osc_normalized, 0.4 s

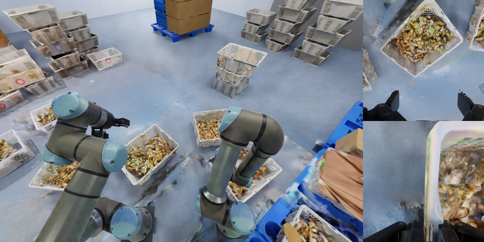R 279 -276 142, -18 -9 -98, 48 -88 0, 16. L 376 313 703, 45 2 -89, 1 100 2, 88. Camera -41 8 1238, 63 -1 -78, -3 -100 -1

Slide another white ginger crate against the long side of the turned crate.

[0.007, -0.012, 0.037, 0.000, 0.000, 0.000, 1.00, 0.000, 0.000, 0.000, 0.000, 0.000, 0.000, -1.00]
